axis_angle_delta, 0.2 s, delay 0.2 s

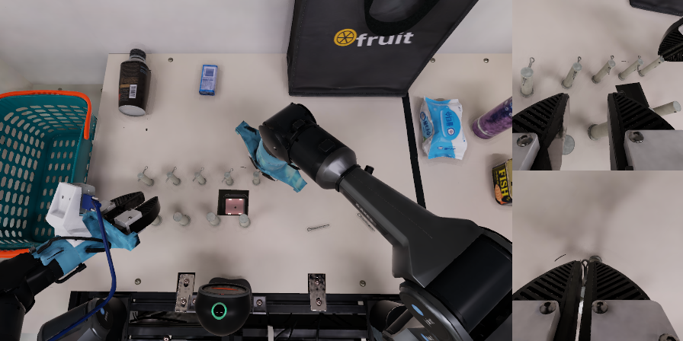R 302 -32 70, 10 13 -99, -68 -71 -16, 5. L 218 196 112, 63 -51 -58, -31 -86 41, 32. Camera 107 -24 691, 29 1 -96, 1 -100 -1

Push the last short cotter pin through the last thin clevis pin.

right position: 0.0 0.0 0.0; gripper: 1.8
left position: 0.0 0.0 0.0; rotation: -0.46 0.73 -0.51 0.1; gripper: 3.3
